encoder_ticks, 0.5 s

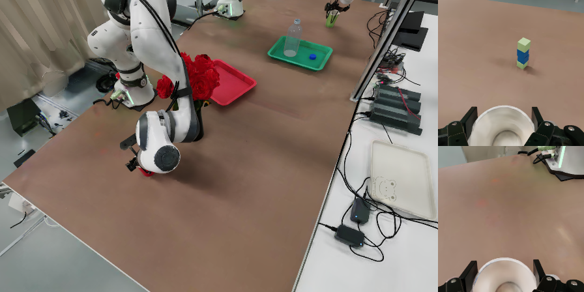R joints -3 41 -40 -106 4 96 149, 307 -853 86, -69 18 -70, 25 97 0, 72. L joints -24 57 33 -75 16 109 -118, 662 699 84, -27 67 -69, 93 37 -1, 72. Camera 856 -1151 856, -32 51 -80, 87 50 -2
2019,2510,1598,847,2089,3145,3745,72,1775,2695,2424,1190,2227,3286,704,72

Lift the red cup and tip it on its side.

2023,2519,1592,845,2100,3154,3741,71,1778,2694,2420,1186,2222,3297,702,71
